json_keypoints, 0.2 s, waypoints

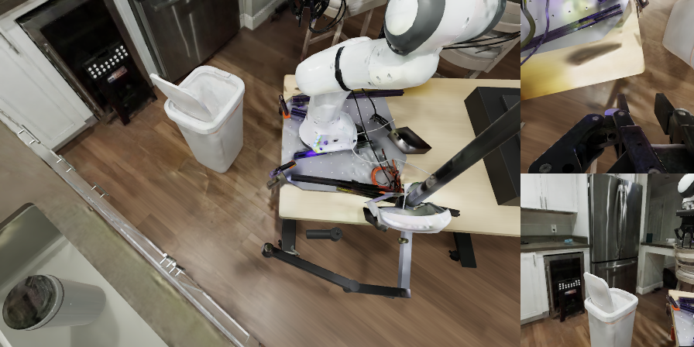R 78 -282 119, -2 1 -100, 98 -21 -2, 31. Camera 179 653 773, 3 -45 -89, -100 -7 0
{"arm": {"points": [80.5, -282.6, 238.8, 53.4, -276.3, 119.3, 103.5, -287.1, 118.4]}}

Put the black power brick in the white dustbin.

{"arm": {"points": [7.3, -266.0, 238.8, -44.5, -250.5, 118.8, 59.1, -282.1, 118.9]}}
